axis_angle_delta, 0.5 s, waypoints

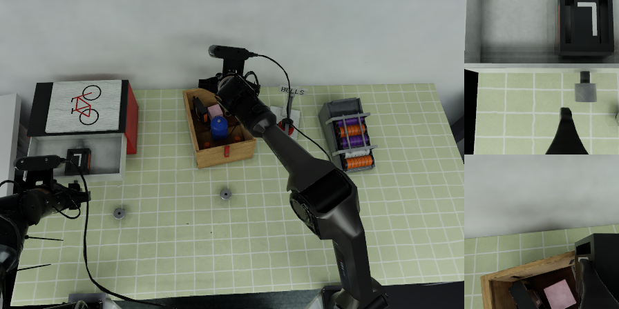R 536 -50 173, 67 2 -74, -7 -99 -9, 18. L 264 322 140, 44 1 -90, 2 -100 0, 45. Camera -1 -7 909, 41 -6 -91, -5 -100 4

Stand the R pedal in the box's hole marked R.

right position: -1.3 -0.5 -0.7; rotation: -0.43 0.81 -0.39 2.3; gripper: 0.4
left position: 0.0 0.0 0.0; rotation: -0.05 0.92 -0.38 0.6; gripper: 4.4
